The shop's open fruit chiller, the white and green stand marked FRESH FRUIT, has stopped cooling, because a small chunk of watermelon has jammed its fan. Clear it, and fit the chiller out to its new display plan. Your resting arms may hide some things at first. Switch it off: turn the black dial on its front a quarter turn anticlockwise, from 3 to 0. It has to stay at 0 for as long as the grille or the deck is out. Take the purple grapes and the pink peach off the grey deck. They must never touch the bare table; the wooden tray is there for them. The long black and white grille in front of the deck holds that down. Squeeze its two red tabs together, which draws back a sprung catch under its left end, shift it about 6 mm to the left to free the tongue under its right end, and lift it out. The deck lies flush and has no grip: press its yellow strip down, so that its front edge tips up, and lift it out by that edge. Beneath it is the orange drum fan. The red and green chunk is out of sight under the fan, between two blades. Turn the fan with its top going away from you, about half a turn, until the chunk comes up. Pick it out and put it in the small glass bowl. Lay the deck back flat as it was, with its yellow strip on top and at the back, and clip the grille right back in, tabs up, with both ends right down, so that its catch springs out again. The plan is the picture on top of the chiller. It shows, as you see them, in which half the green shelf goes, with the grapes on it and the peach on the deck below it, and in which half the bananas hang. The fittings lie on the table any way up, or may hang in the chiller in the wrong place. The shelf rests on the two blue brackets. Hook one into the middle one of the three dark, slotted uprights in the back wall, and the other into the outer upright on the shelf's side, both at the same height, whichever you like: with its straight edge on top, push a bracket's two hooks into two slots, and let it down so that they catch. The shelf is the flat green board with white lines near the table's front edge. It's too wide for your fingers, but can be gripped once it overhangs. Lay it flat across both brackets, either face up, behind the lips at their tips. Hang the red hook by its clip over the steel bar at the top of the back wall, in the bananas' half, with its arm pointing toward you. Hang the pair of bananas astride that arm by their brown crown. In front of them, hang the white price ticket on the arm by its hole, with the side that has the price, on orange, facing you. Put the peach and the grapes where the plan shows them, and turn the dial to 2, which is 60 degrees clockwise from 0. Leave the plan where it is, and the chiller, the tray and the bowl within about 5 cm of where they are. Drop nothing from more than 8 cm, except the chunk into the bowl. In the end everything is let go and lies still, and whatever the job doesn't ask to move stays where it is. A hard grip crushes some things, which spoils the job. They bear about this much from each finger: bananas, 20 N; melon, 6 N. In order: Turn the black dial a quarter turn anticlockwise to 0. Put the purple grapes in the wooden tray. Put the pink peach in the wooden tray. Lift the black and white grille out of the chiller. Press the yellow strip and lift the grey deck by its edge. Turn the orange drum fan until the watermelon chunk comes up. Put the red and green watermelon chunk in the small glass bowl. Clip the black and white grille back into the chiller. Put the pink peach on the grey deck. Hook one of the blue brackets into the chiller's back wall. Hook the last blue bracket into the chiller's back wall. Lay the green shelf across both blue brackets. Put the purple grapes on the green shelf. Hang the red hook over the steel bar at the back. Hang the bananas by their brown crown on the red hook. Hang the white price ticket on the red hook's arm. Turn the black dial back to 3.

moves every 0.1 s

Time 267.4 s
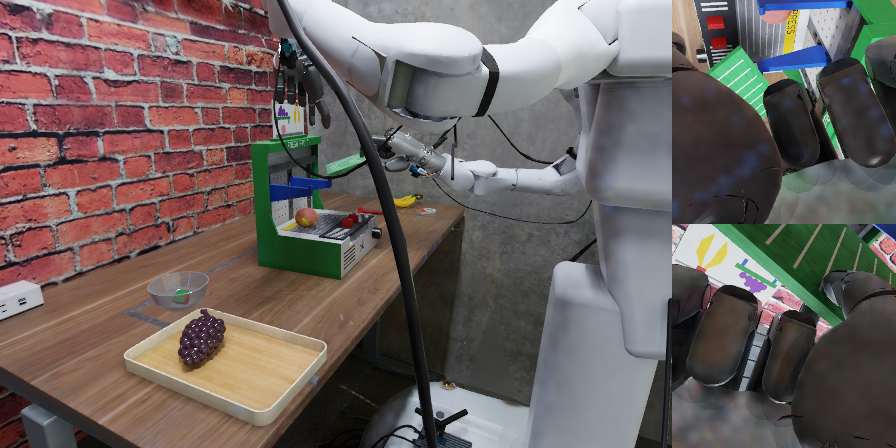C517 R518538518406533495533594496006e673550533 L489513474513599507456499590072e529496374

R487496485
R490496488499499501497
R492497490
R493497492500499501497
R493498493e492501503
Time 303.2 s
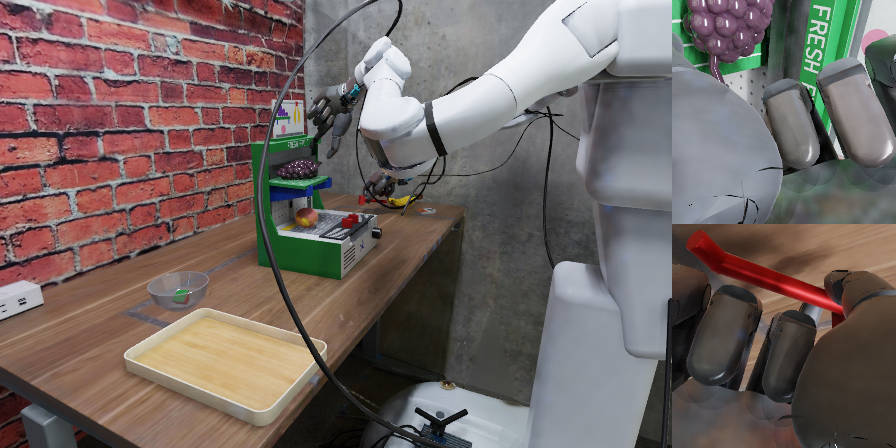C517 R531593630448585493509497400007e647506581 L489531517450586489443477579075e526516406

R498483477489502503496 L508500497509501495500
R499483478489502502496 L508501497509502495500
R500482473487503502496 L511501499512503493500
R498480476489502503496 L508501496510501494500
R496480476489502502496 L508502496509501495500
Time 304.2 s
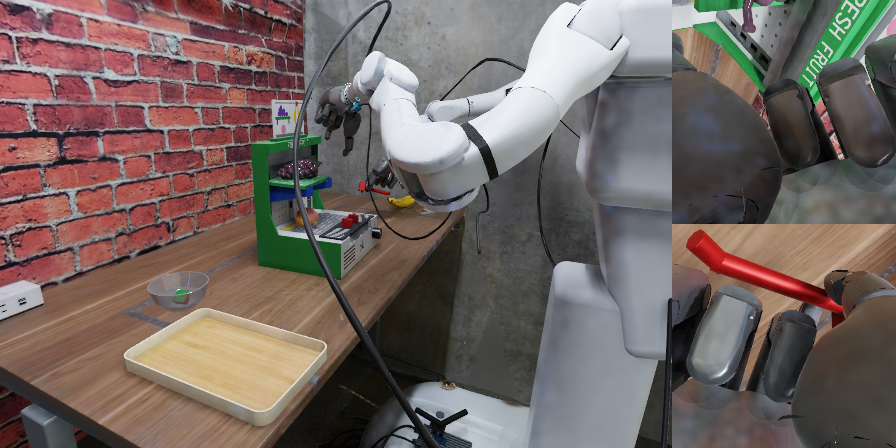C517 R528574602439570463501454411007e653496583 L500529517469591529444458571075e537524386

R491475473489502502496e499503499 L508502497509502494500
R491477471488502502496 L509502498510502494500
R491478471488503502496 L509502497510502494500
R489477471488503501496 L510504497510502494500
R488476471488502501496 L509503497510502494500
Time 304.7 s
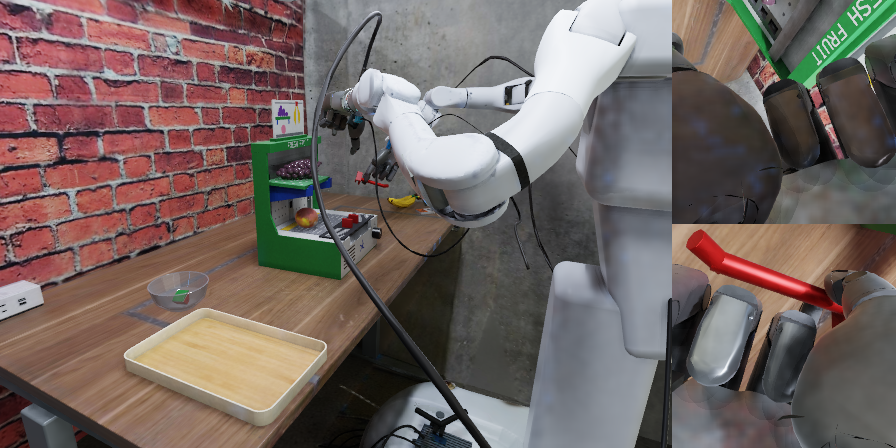C517 R524564587436560452498436423007e651497583 L505528518480586547442451565075e544527379

R486474472488502502496 L510503498510502494500
R491483485493502501496e493508499 L505504498505501496500
R490484484493502501496e490511498 L501506497
R489484478490504500496 L499503498
R487480471487504500496 L499502499
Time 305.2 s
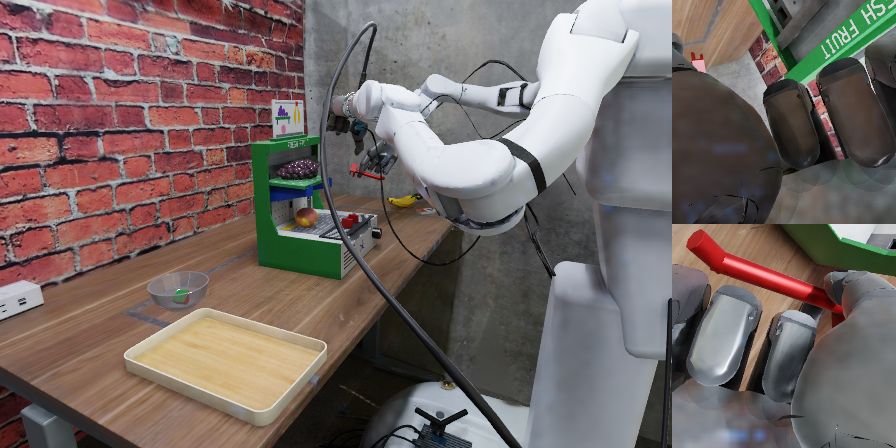C517 R519555576433551445495424435007e645500583 L507528517484583553441449562075e548529376

R490485484492502501496 L500502499
R489485485493502501496 L500502499
R487484478490503500496
R484481472488503501496
R483483474487504500496
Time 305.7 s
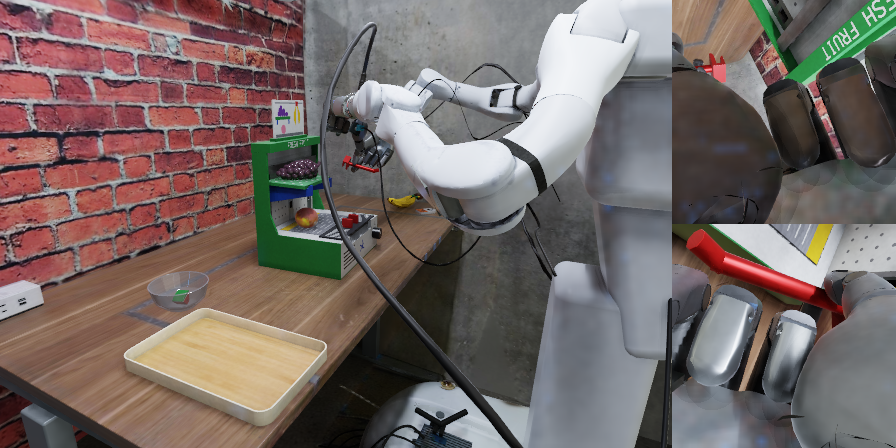C517 R513547565430540441493414450007e639502582 L507529517485583553441449563075e548529376

R483484473486505500496e487494501
R484486476488504500496e490490502
R485488477489504500496
R483487474487505500496
R486490477489504500496
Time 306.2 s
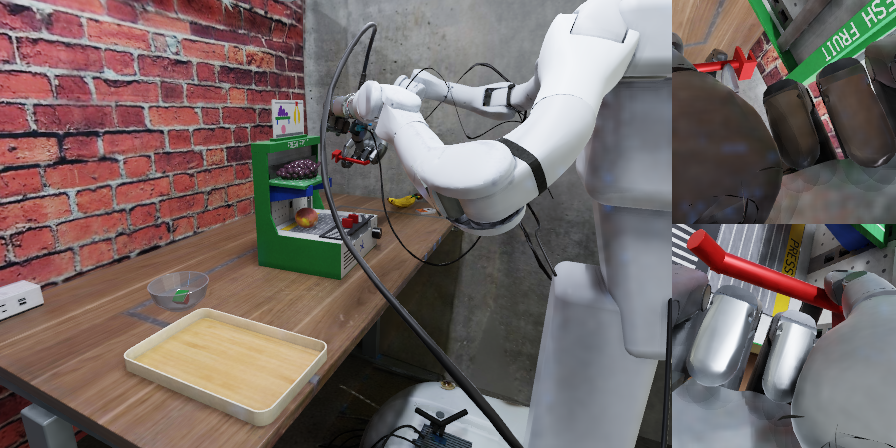C517 R505540552425527439490405471007e633501582 L507529517485583553441449563075e548529376

R485491477488504500496e491493501
R483490476486505500496e491491501
R488493481490504499496
R485495488493502499496
R482496493494502500496
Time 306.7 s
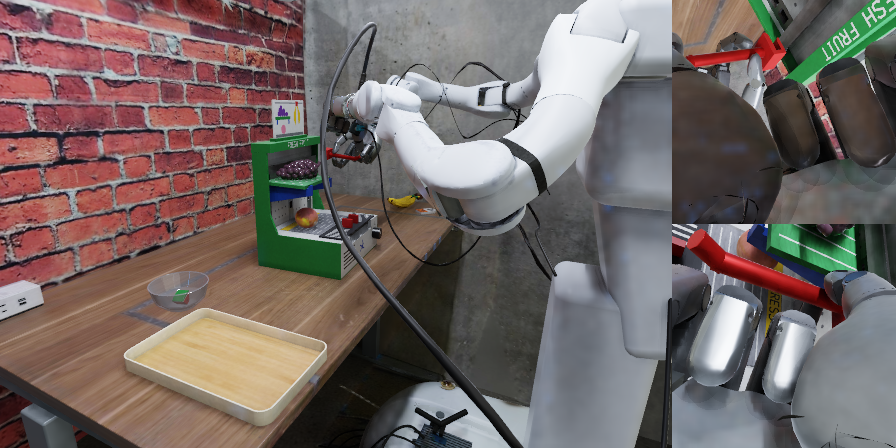C517 R499537544422517440488401488007e629500582 L507529517485583553441449563075e548529376

R481496497495502500496e487491500
R489498498497501500496e493486502
R491498502
R492499505
R491499504
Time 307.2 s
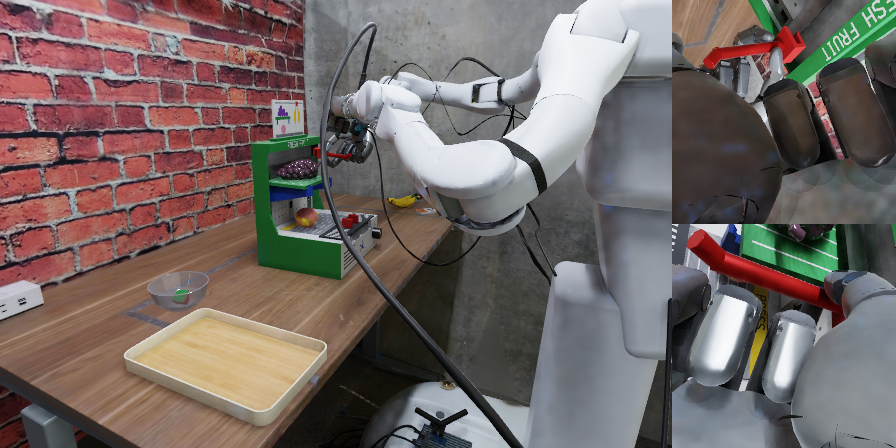C517 R493536543421514441488401493007e624497582 L507529517485583553441449563075e548529376

R492499503
R492499503e494489501
R492499503e494487502
R492499505
R495499503
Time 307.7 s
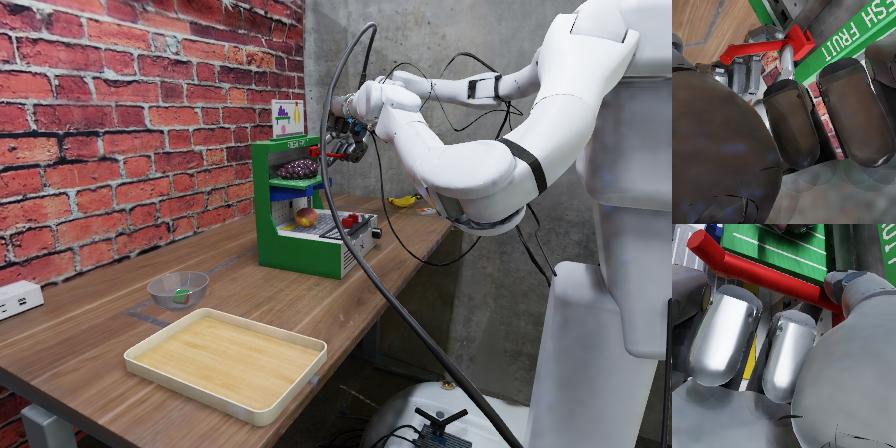C517 R489536545420514441488401493007e621494581 L507529517485583553441449563075e548529376

R498499500
hold
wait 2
R497500502502497501496
R495501504504493502496
R495500505503494502496
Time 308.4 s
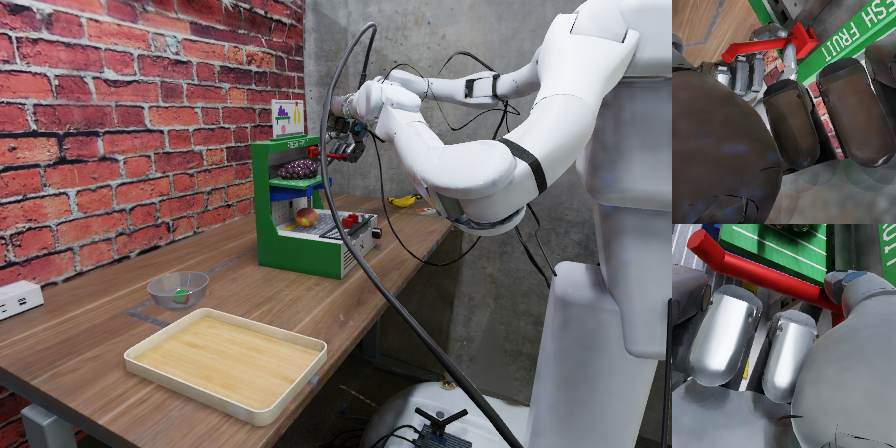C517 R488536546423515437490401489007e618493581 L507529517485583553441449563075e548529376

R495500505501497501496
R495501504
R495502503
R495502503
R496503502
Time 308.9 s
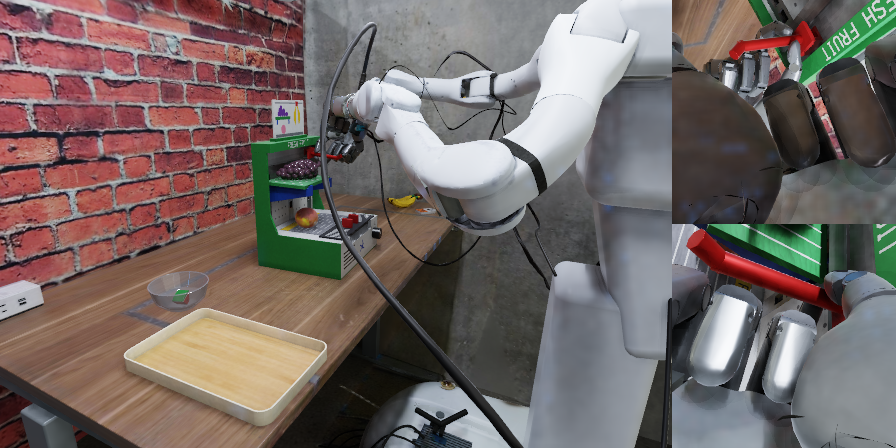C517 R485537547425515435491401488007e615492580 L507529517485583553441449563075e548529376

R496503502
R496502501
R497501501
R497501502
R497502502
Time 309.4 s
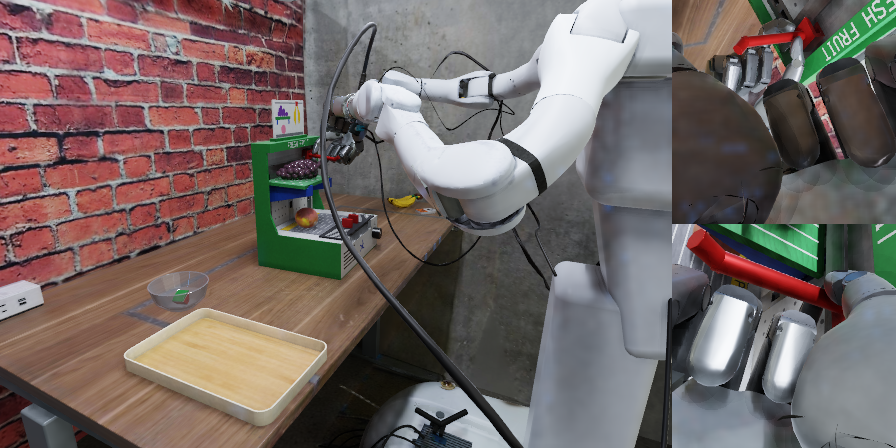C517 R484538548425515435491401488007e614493579 L507529517485583553441449563075e548529376

R497502501
R497501502
R497500503
R500500500
R500500500500500500496
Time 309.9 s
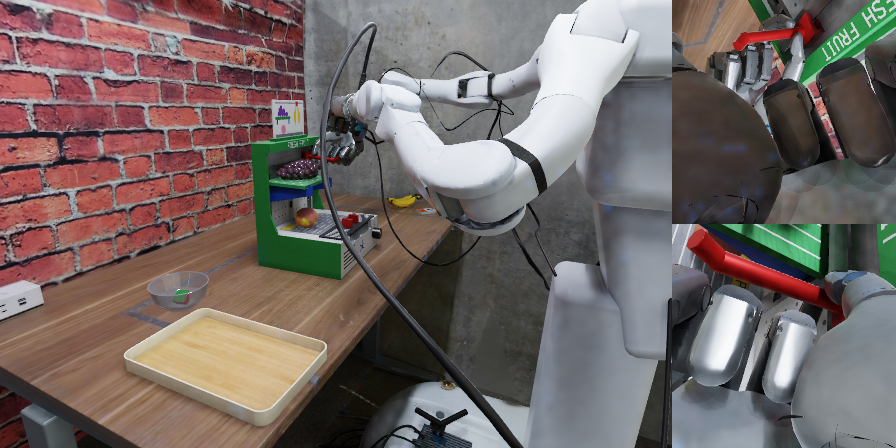C517 R483539548426515435491401488007e613493579 L507529517485583553441449563075e548529376

hold
hold
R500501501500501499496
R500503503
R500505502498501495496
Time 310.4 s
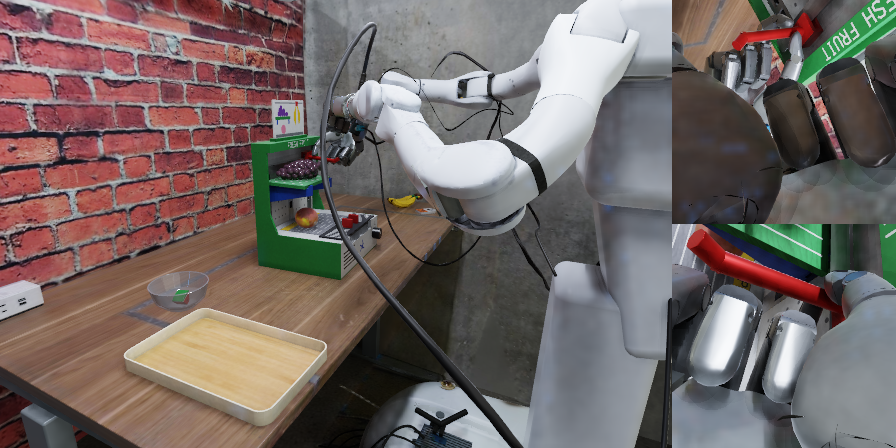C517 R483540548425516435488401489007e612493579 L507529517485583553441449563075e548529376

R500506502496501492496
R499503501497500495496
hold
hold
hold
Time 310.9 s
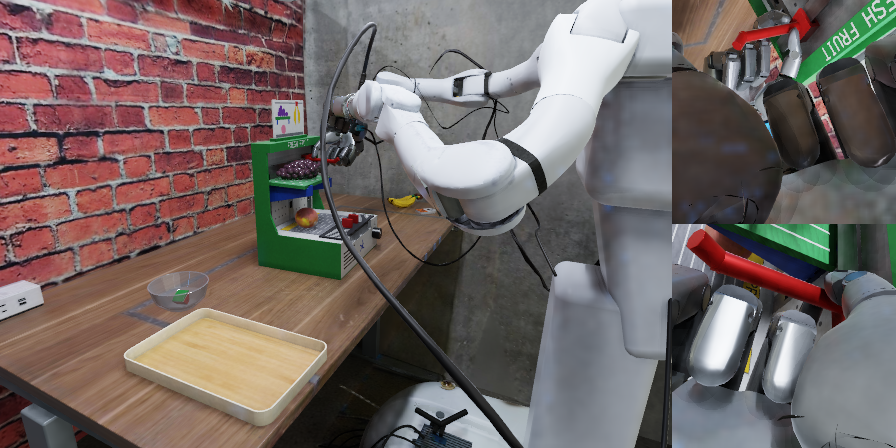C517 R483541548426518435483402492007e609491577 L507529517485583553441449563075e548529376

hold
R500500500500500500523
R500500500500500500523
R500499500500500500514
R499498501
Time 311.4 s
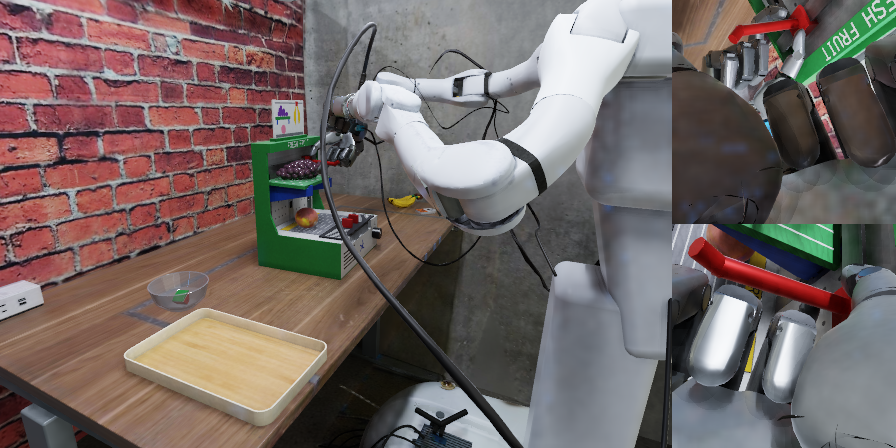C517 R484542548427519435482402492024e609491577 L507529517485583553441449563075e548529376

R498498501
R498498501
R499498501
R506498504
R513498506
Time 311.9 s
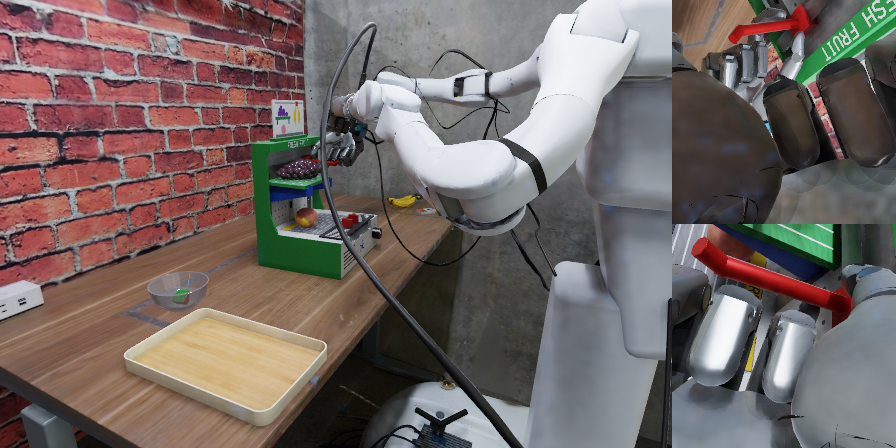C517 R485541549426518435483402492024e610491578 L507529517485583553441449563075e548529376

R515500507
R511504502
R510505500
R510505500
R511505501
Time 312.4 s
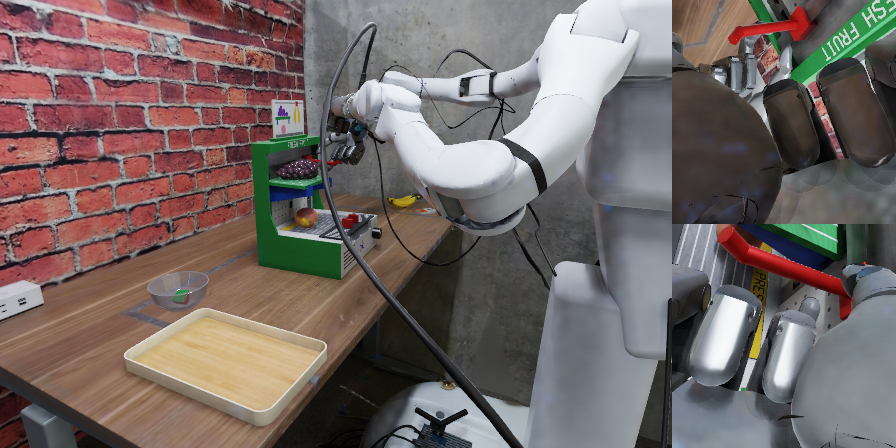C517 R489540552426518435483402492024e615491580 L507529517485583553441449563075e548529376

R511505500
R510504500
R509504501
R508504500
R506505498
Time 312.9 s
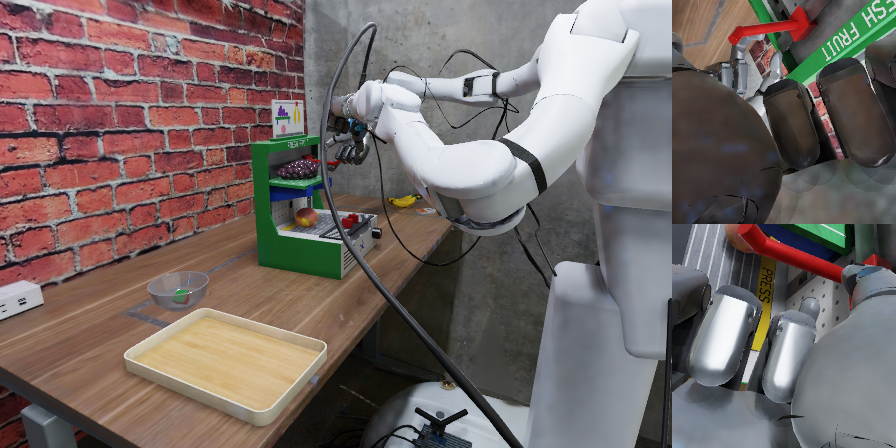C517 R492540553426518436483402492024e618491581 L507529517485583553441449563075e548529376

R504504497
R503504497e502497501
R503504498
R503504498
R502502498
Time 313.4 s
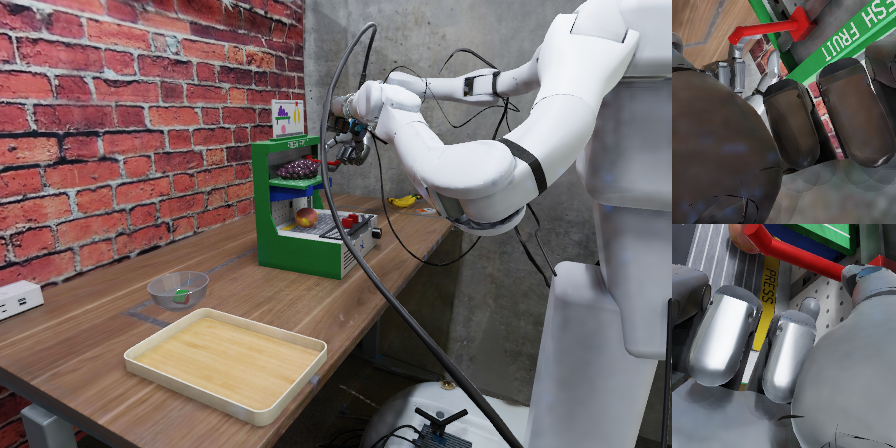C517 R493541553426518435483402492024e618491581 L507529517485583553441449563075e548529376

R502502499
R501502499
hold
hold
hold
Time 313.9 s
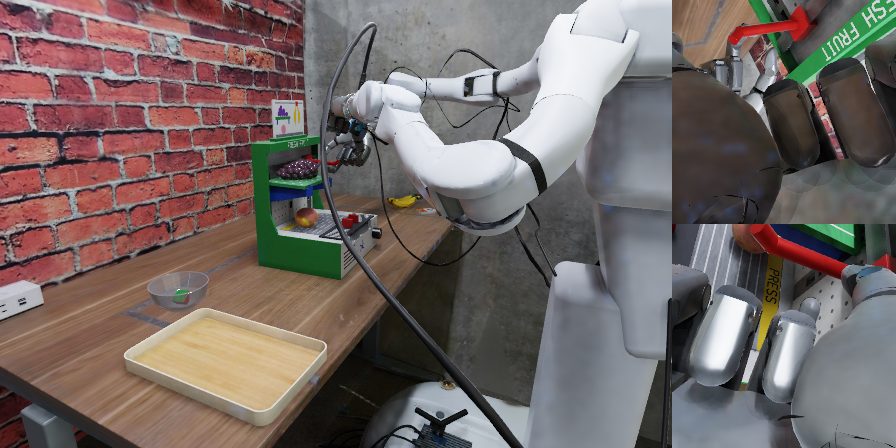C517 R493542552426518435482402492024e619491581 L507529517485583553441449563075e548529376

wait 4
R505488509 L499504486
R509477518499500500500 L498508473
R510470526499501501500 L497511465
R506478520 L498509474
R507479519500501501510 L498509474
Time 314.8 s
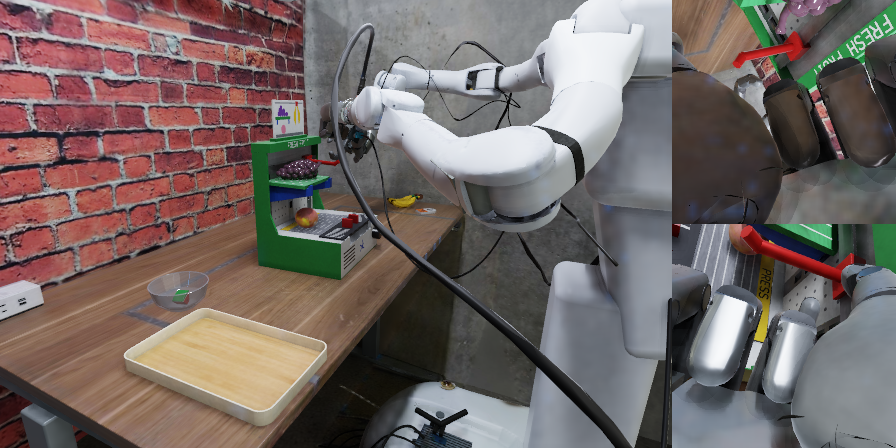C517 R497532559426517434483402494027e621486583 L506532505485583553441449562075e554523364

R510476520499501501510 L499509470
R511471526499501502505 L498512464
R507478520 L498511473
R508479519500501502500 L497511473
R511476521501501503500 L498510469
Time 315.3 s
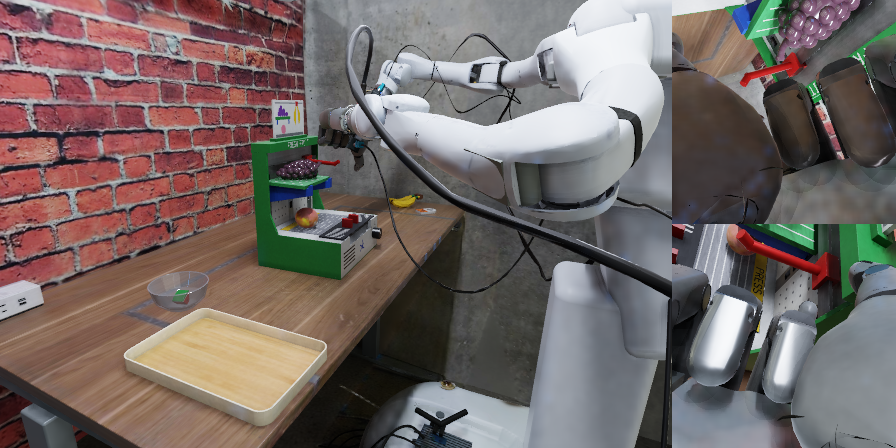C517 R502521568426514434485401495033e625481584 L505535492485583554441449563075e562517354

R513472526501501503500 L497512463
R509479519 L497510473
R510480519501500503500e510486502 L497510473
R514478521502500505500e515486503 L498510469
R518476528504501505500 L496512463e525497488
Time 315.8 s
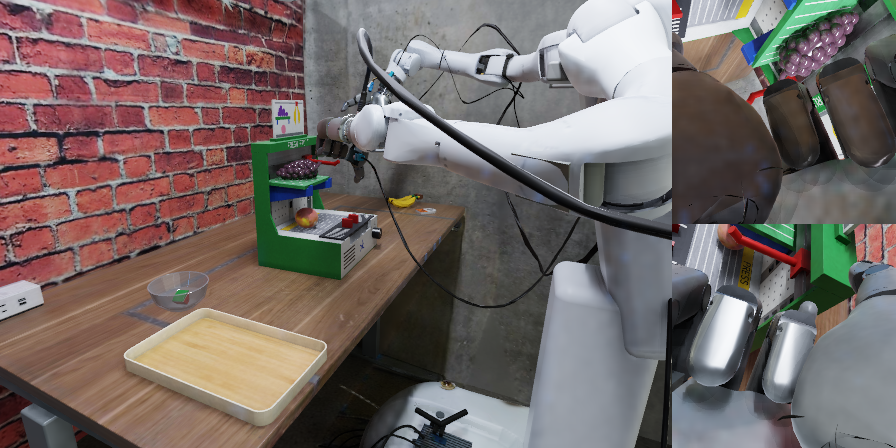C517 R508511577425511435491401494033e629476585 L505539479485583553442449563075e572516348

R512483518503500503500 L496508473e517496491
R512482517503500504507 L496509474
R516480522504500505507 L498509469
R521478527505500506500 L496511463
R514486517503500504500 L496508474
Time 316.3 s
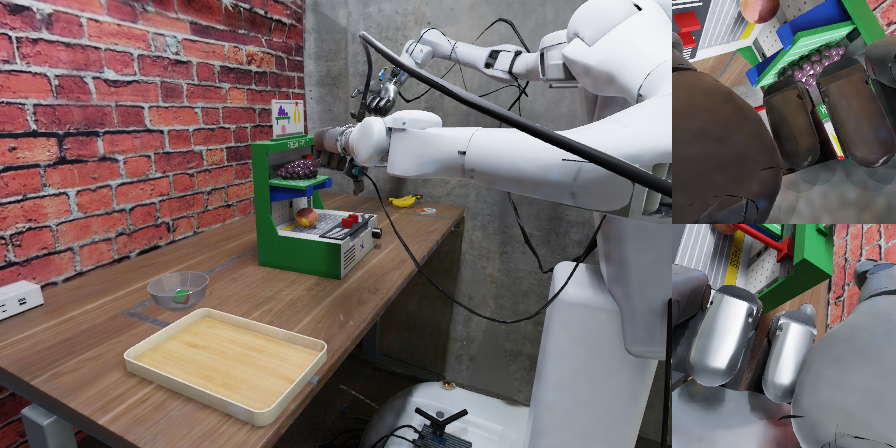C517 R516502587425510435499401487039e636473586 L504543464485583553442449563075e581515344

R515488518504500505500e519492500 L496508474
R520488520507499507500e525492500 L497508469
R525485527509499507500 L495511463
R517488517506499505500 L496508473
R517492516506499505507 L497508473
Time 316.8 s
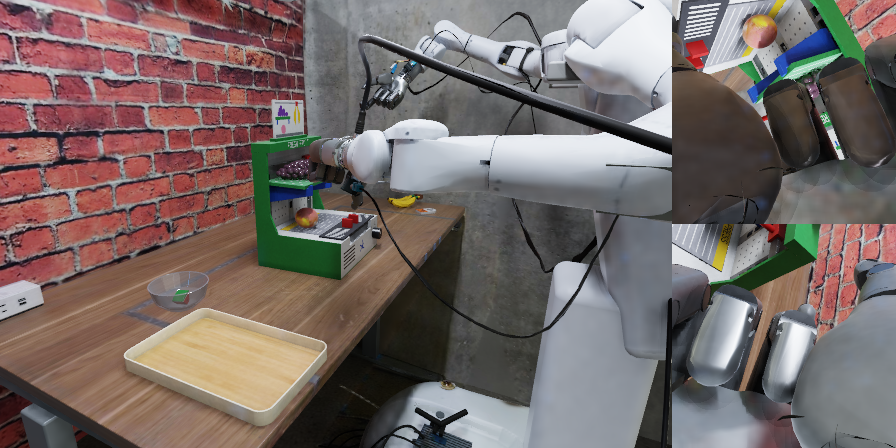C517 R525494597425508434510403476041e648471586 L502548450485583553441449563075e587514342

R521493519508499507507 L498509468
R525493525510500508500 L495511462
R516497515506500505500 L496507475
R518501515508499505500 L497503489
R524501519512498507500
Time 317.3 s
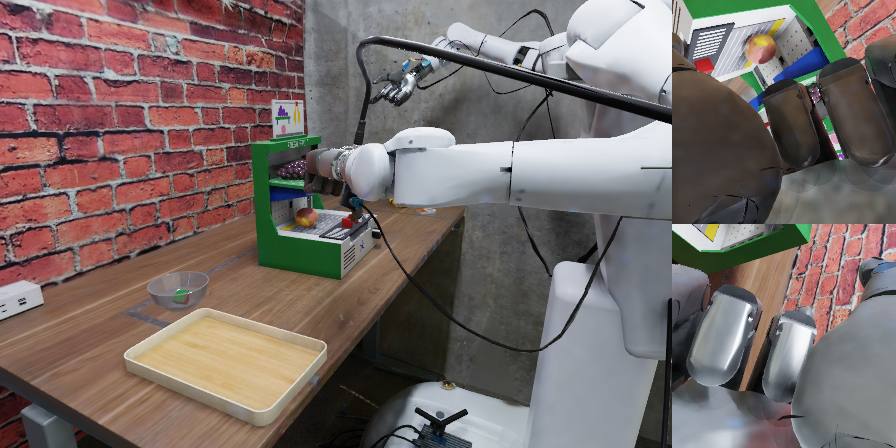C517 R534491605425508434522409464045e659473584 L501551439485583553441449563075e590514341

R524502521511499506500
R529505522514498507509e523529490
R535508527517498509509e529533487
R531508524515498508505e524533490
R537513527518498508500e525544489
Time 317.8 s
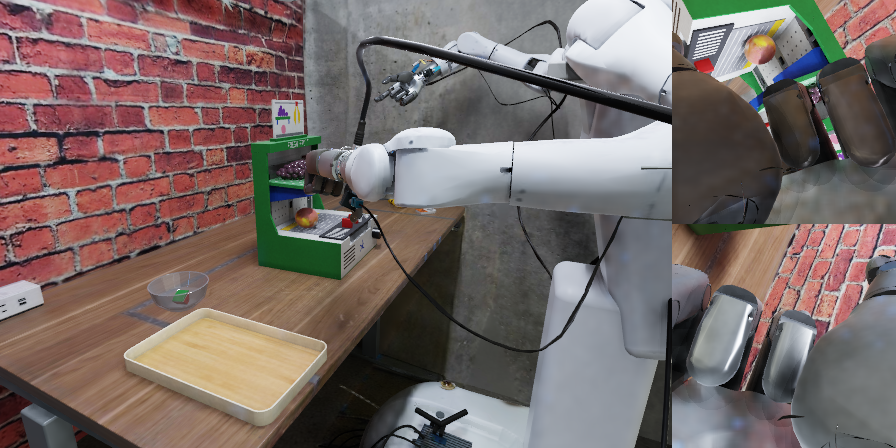C517 R543492612427513433532421449053e665483581 L501551439485583553441449563075e590514341

R541516530520499508500e526549488
R533513523514500505500e519539490
R528515520512500503500
R524515517516498503500
R519515514512499502500
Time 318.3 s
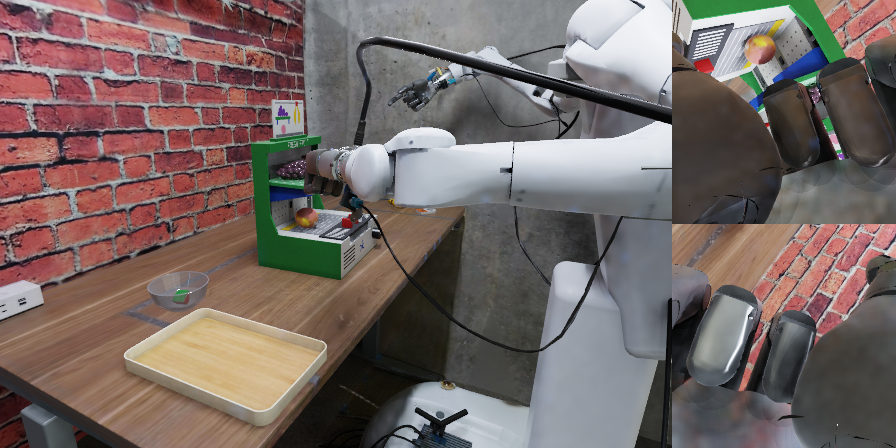C517 R557499622427526437540440430053e674499576 L501551439485583553441449563075e590514341

R518518513511500501500
R520521516514499500500
R518520514511500499500
R517521513511500498500e508516492
R519525515515500497500e509517491
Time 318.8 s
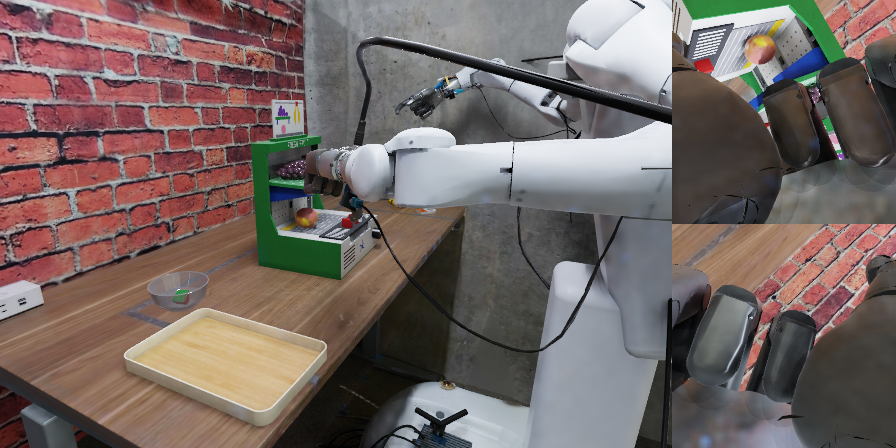C517 R564507628428538442540455420053e678505572 L501551439485583553441449563075e590514341

R515522513512500498500
R515523512511500496500
R516527515513501495500
R515526513511501495500
R513528512510501493500
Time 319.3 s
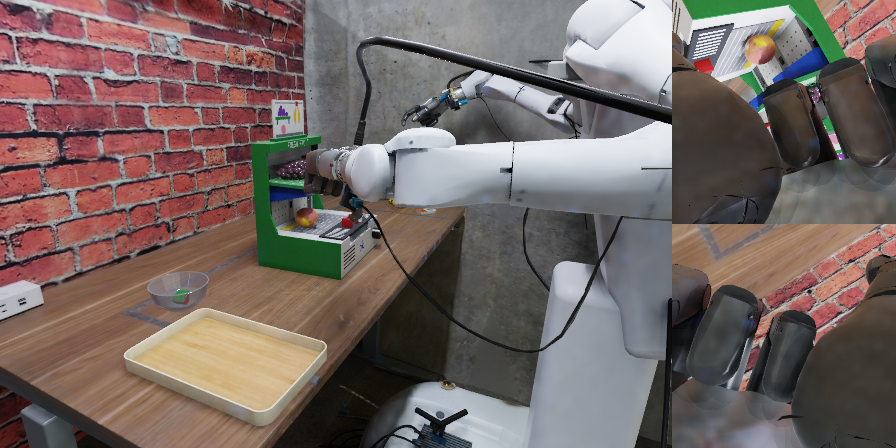C517 R572520635432557453538472412053e683510568 L501551439485583553441449563075e590514341

R513530514512501491500
R512527511510501492500
R511528510509501491500
R510532512511501489500
R508528510509501491500
